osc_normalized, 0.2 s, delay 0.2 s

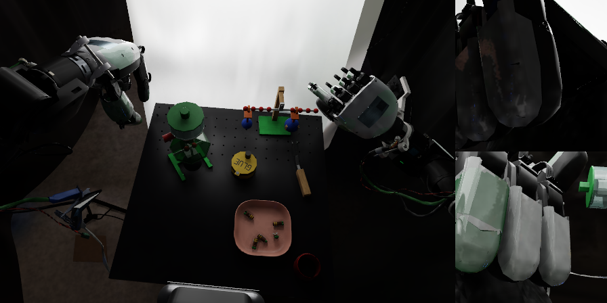R 566 -173 259, 35 78 -52, -1 -55 -83, 31, tips 38 100 70, 40 44 75, 24 75 5, 40 72 -8, 55 71 -20. L 483 166 288, -2 -50 -87, 100 -8 2, 33, tips 18 -102 81, 17 -42 83, 14 -73 18, 31 -74 7, 48 -74 -3. Camera 138 -16 740, 51 3 -86, 7 -100 1

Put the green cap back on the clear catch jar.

[0.006, -0.008, 0.009, 0.006, -0.004, -0.020, 0.25, 0.000, 0.000, 0.000, 0.000, 0.000, 0.000, 0.000, 0.000, 0.000, 0.000, 0.000, 0.000, 0.000, 0.000, 0.000, -0.015, 0.033, 0.005, 0.000, 0.000, 0.000, 0.17, 0.000, 0.000, 0.000, 0.000, 0.000, 0.000, 0.000, 0.000, 0.000, 0.000, 0.000, 0.000, 0.000, 0.000, 0.000]
